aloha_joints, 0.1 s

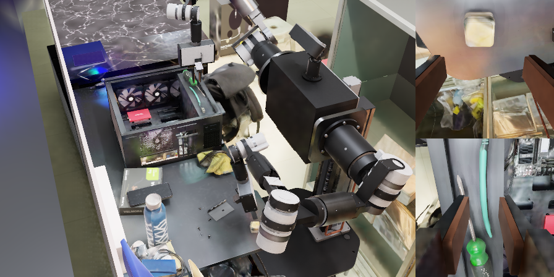R joints 56 58 -32 -108 135 82 -26, 301 -371 300, 0 0 -100, 100 -9 1, 20. L joints -22 80 15 -113 -123 75 -76, 292 200 104, -26 8 -96, -28 -96 0, 52. Camera 821 1153 1392, -26 -70 -66, -94 35 0
[-0.388, 1.405, 0.267, -1.969, -2.148, 1.308, -1.332, 0.70, 0.982, 1.018, -0.559, -1.877, 2.349, 1.431, -0.457, 0.27]

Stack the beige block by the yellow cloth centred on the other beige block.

[-0.378, 1.403, 0.244, -1.963, -2.142, 1.330, -1.337, 0.70, 0.982, 1.018, -0.559, -1.877, 2.349, 1.431, -0.457, 0.24]
